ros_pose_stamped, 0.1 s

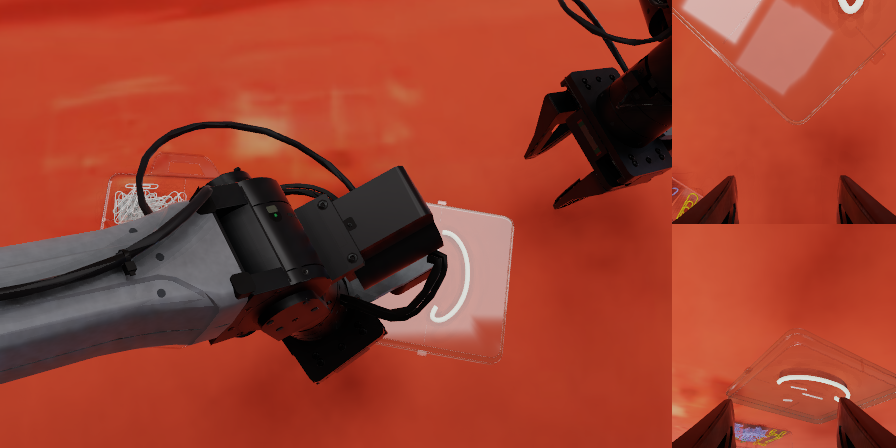R 315 -231 82, -13 41 -90, -91 -40 -5, 51. L 180 -25 73, 13 -18 -98, -82 -57 0, 49. Camera 3 -8 712, 38 -3 -92, -1 -100 3
right_pose: {position: {x: 0.3151, y: -0.2309, z: 0.0823}, orientation: {x: -0.819, y: 0.529, z: 0.170, w: 0.142}}
right_gripper: {position: 0.0509}
left_pose: {position: {x: 0.1796, y: -0.0251, z: 0.0727}, orientation: {x: 0.879, y: -0.463, z: 0.099, w: 0.050}}
left_gripper: {position: 0.0493}

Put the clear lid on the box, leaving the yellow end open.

right_pose: {position: {x: 0.3046, y: -0.2252, z: 0.0738}, orientation: {x: -0.804, y: 0.544, z: 0.203, w: 0.127}}
right_gripper: {position: 0.0501}
left_pose: {position: {x: 0.1797, y: -0.0253, z: 0.0729}, orientation: {x: 0.879, y: -0.463, z: 0.100, w: 0.050}}
left_gripper: {position: 0.0505}
